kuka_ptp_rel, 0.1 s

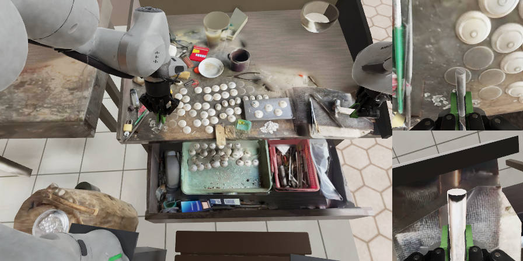R joints -12 19 0 -133 2 152 82, 507 -417 37, -1 0 -100, -100 8 1, 20. L joints -8 23 -3 -128 -1 131 -4, 437 204 18, -34 3 -94, -10 -99 1, 9. Camera 70 -3 706, 43 11 -90, 12 -99 -6

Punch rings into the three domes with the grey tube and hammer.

R: GRIP(0.0)
L: PTP_REL {A1 0.02, A2 -0.02, A3 0.00, A4 0.05, A5 -0.01, A6 -0.09, A7 0.04}
L: GRIP(0.0)
